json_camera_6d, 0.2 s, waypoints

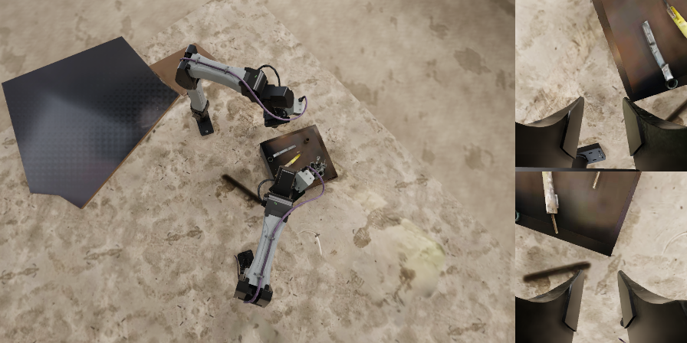R 105 86 867, 36 -12 93, 64 75 -16, 45. L 76 -217 919, 49 20 85, -5 98 -20, 51. Camera 1070, 0 -21 -98
{"right": {"position": [0.105, 0.086, 0.867], "rotation": [0.675, -0.652, -0.344, 0.644, 0.749, -0.155], "gripper": 0.045}, "left": {"position": [0.076, -0.217, 0.919], "rotation": [0.873, -0.056, -0.485, -0.047, 0.979, -0.198], "gripper": 0.051}}

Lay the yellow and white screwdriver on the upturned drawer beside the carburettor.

{"right": {"position": [0.103, 0.092, 0.857], "rotation": [0.671, -0.649, -0.359, 0.638, 0.752, -0.167], "gripper": 0.045}, "left": {"position": [0.076, -0.217, 0.919], "rotation": [0.873, -0.056, -0.484, -0.046, 0.979, -0.198], "gripper": 0.052}}
